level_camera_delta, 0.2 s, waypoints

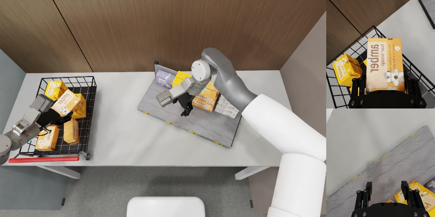R 41 731 376, -30 95 -2, -49 -13 86, 57. L -406 673 350, 26 56 78, 77 36 -52, 63. Camera 879, -3 89 45, 100 3 0

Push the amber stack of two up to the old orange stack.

R474468497481516514501 L546488493510527515459
